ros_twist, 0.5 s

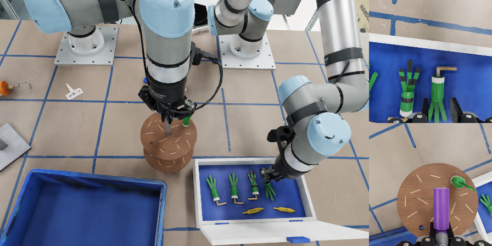R 569 6 304, 0 0 -100, 38 93 0, 15. L 663 329 101, 0 0 -100, -13 99 0, 30. Camera 878 10 813, -50 6 -86, 2 100 6

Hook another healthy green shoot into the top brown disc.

right_twist: {linear: {x: -0.004, y: 0.000, z: 0.000}, angular: {x: 0.00, y: 0.00, z: -0.72}}
right_gripper: {position: 0.000}
left_twist: {linear: {x: -0.001, y: 0.001, z: -0.046}, angular: {x: 0.00, y: 0.00, z: -0.01}}
left_gripper: {position: 0.030}
